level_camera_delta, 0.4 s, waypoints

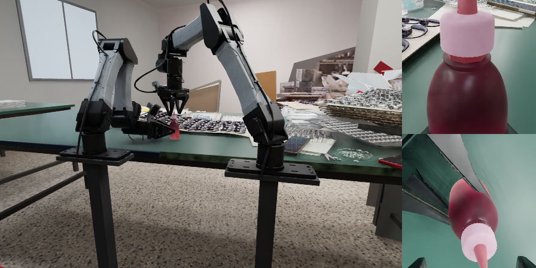R -105 111 883, -5 99 10, 66 -4 75, 48. L -117 187 893, 100 7 0, 0 -2 -100, 30. Camera 227, 0 22 97, 100 0 0

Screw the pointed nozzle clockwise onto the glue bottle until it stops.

R504501497487498493499 L500500500500500500490
